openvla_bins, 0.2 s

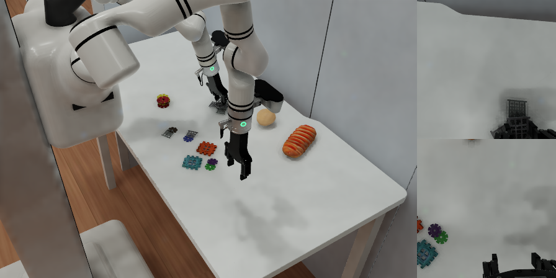R 74 75 1117, 0 75 66, 52 56 -65, 54. L 41 -136 1497, 23 60 77, 63 51 -59, 30. Camera 909, 0 -76 -65

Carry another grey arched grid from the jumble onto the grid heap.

128 128 128 128 128 128 223 126 127 124 128 126 127 177
